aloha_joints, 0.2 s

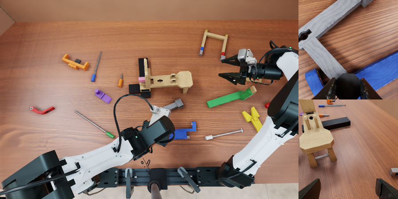R joints -25 129 94 -72 -68 -109, 410 -271 122, 30 88 -36, 95 -32 0, 63. L joints -61 84 35 -10 -7 -38, 182 -23 55, 36 -39 -85, -38 -89 25, 27. Camera 62 30 787, 31 0 -95, -1 -100 0
[-1.058, 1.469, 0.619, -0.169, -0.121, -0.669, 0.29, -0.439, 2.248, 1.633, -1.260, -1.187, -1.904, 0.67]

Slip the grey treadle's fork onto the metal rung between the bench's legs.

[-1.127, 1.657, 0.723, -0.103, -0.415, -0.801, 0.17, -0.439, 2.248, 1.633, -1.260, -1.187, -1.904, 0.67]
